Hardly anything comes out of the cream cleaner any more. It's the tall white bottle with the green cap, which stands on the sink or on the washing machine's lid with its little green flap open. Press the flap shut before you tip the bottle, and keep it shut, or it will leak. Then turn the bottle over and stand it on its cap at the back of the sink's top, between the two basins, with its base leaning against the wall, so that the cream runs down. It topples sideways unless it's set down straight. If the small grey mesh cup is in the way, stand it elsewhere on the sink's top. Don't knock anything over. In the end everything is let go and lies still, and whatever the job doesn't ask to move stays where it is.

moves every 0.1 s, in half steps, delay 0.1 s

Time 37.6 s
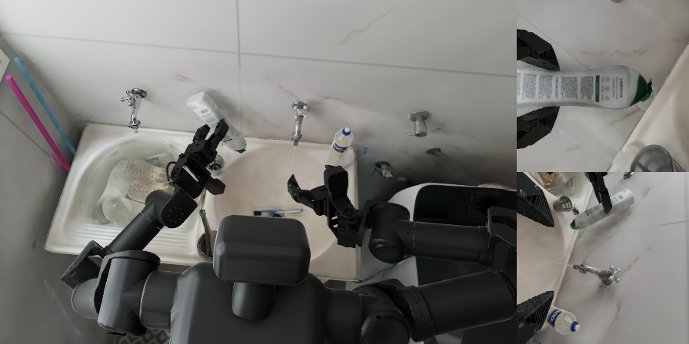C567 R539747361473550583595501530094e630677279 L473767411527524593418557509053e405747280

L481508519509500538490
L481506519511500537490
L483512518511502537490
L490516515508502532490
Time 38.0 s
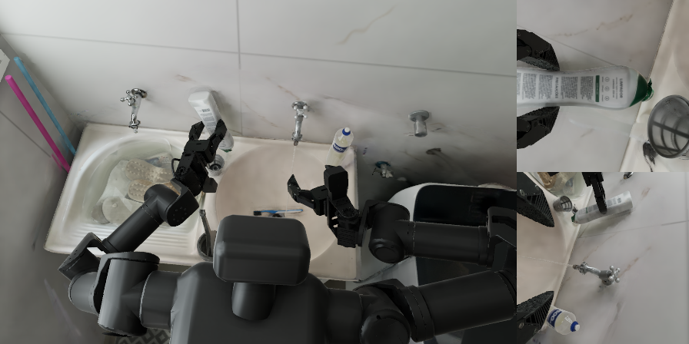C567 R539747361473550583595501530094e630677279 L470772414520526594406531511053e404745284

L490510512508500523490
L496504509507502517490
L497504506505502513490
L495502507504502512490
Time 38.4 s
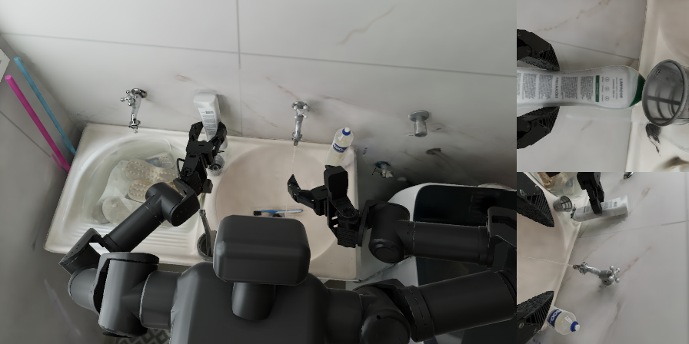C567 R539747361473550583595501530094e630677279 L469776415517527595402515513053e404744286

L495500507506502511490
L495498507506500511490
L497500506505500509490
L498498508505502509490
